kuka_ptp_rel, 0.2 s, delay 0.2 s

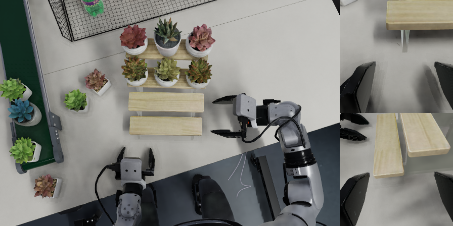R joints -30 -43 5 9 21 18 78, 292 -112 81, 19 89 -42, 97 -23 -5, 73. L joints 20 15 -16 -42 -10 35 10, 239 105 17, 89 -16 -43, -18 -98 -1, 66. Camera 144 29 825, 23 -3 -97, -14 -99 0

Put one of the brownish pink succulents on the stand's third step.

R: PTP_REL {A1 -0.09, A2 -3.10, A3 4.98, A4 1.41, A5 4.97, A6 -2.78, A7 -2.08}
R: GRIP(72.5)
L: PTP_REL {A1 7.92, A2 5.97, A3 17.65, A4 2.67, A5 -11.65, A6 -8.52, A7 -14.80}
L: GRIP(81.8)
